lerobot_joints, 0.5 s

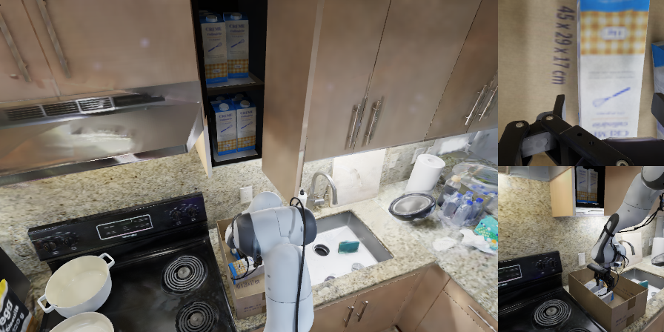R joints -1 30 0 -124 11 155 67, 567 -2 68, 1 8 -100, 98 21 3, 86. Camera -253 157 1198, 81 -15 -57, -18 -98 -1
{"j1.pos": -0.6, "j2.pos": 29.6, "j3.pos": -0.1, "j4.pos": -123.7, "j5.pos": 11.4, "j6.pos": 155.0, "j7.pos": 67.3, "grip.pos": 100}

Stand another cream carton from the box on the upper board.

{"j1.pos": -3.7, "j2.pos": 39.7, "j3.pos": 3.1, "j4.pos": -117.4, "j5.pos": 14.0, "j6.pos": 158.1, "j7.pos": 64.0, "grip.pos": 100}
